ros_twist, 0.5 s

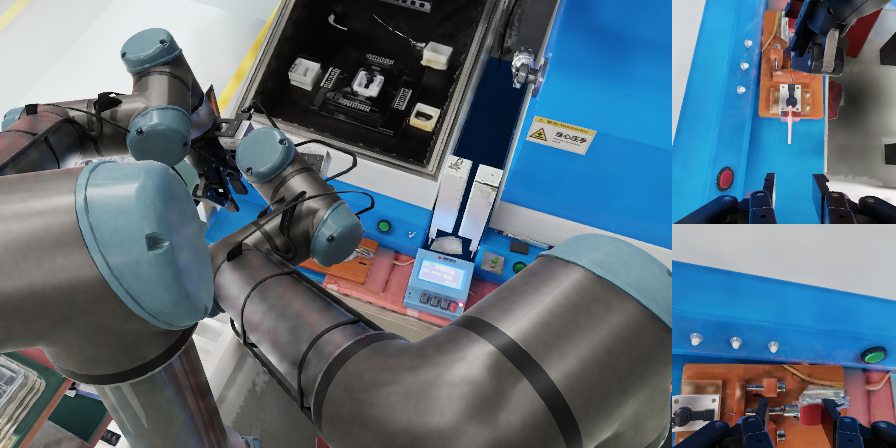R 521 150 53, 26 -21 -94, 4 -97 23, 47. L 512 327 96, 0 -26 -97, -100 -7 2, 34. Camera 15 -50 937, 51 20 -84, 36 -93 0

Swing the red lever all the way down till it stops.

right_twist: {linear: {x: 0.000, y: -0.046, z: 0.000}, angular: {x: 0.00, y: 0.01, z: 0.00}}
right_gripper: {position: 0.047}
left_twist: {linear: {x: 0.000, y: 0.000, z: 0.002}, angular: {x: 0.00, y: 0.00, z: 0.00}}
left_gripper: {position: 0.025}
